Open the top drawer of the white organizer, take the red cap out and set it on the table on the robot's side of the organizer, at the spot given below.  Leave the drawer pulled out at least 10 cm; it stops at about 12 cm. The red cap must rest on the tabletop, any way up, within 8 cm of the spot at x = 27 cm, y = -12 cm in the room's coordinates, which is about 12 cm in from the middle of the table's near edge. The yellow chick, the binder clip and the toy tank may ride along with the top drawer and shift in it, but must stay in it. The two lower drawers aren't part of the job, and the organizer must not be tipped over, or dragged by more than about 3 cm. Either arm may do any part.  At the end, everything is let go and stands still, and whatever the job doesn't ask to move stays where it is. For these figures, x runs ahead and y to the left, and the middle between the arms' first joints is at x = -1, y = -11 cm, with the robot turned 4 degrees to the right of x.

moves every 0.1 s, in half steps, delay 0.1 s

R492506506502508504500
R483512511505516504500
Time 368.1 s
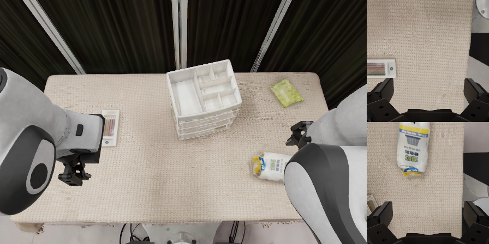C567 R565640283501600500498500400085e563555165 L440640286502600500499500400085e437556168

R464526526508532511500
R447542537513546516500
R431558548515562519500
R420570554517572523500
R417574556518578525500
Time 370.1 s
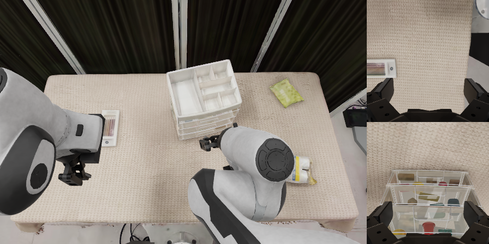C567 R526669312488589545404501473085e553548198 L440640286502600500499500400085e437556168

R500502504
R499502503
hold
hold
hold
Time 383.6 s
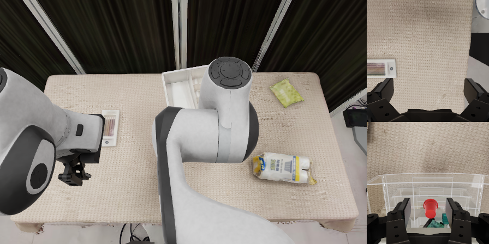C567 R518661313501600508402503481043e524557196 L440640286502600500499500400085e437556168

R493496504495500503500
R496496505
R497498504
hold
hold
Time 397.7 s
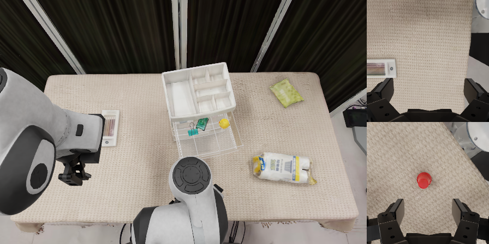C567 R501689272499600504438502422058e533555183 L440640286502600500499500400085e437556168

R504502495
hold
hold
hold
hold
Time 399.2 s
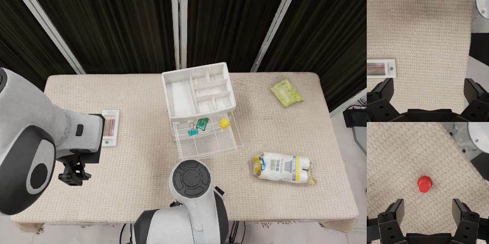C567 R502689271500600504437503423058e532556182 L440640286502600500499500400085e437556168

hold
hold
hold
hold
hold
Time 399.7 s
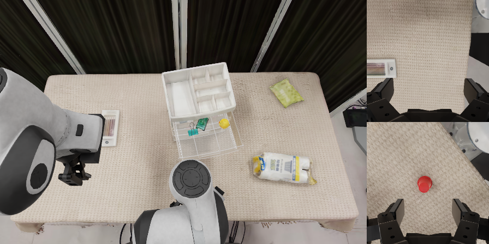C567 R502689271500600504437503423058e532556182 L440640286502600500499500400085e437556168

done
